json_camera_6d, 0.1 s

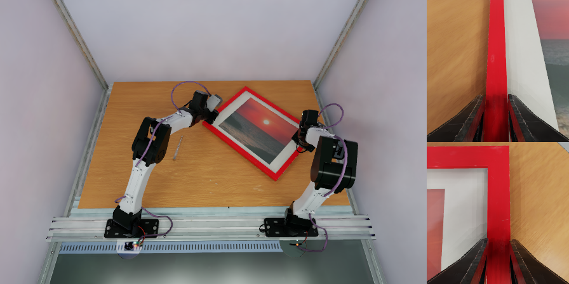R 422 2 1067, 34 14 93, 72 60 -35, 21. L 9 -145 1154, 51 -14 85, 74 58 -34, 21. Camera 948, 1 -51 -86
{"right": {"position": [0.422, 0.002, 1.067], "rotation": [0.605, -0.790, -0.098, 0.721, 0.596, -0.354], "gripper": 0.021}, "left": {"position": [0.009, -0.145, 1.154], "rotation": [0.447, -0.802, -0.397, 0.738, 0.581, -0.343], "gripper": 0.021}}

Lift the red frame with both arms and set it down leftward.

{"right": {"position": [0.415, -0.031, 1.017], "rotation": [0.600, -0.789, -0.129, 0.721, 0.604, -0.339], "gripper": 0.000}, "left": {"position": [0.004, -0.173, 1.104], "rotation": [0.438, -0.798, -0.414, 0.738, 0.582, -0.341], "gripper": 0.000}}
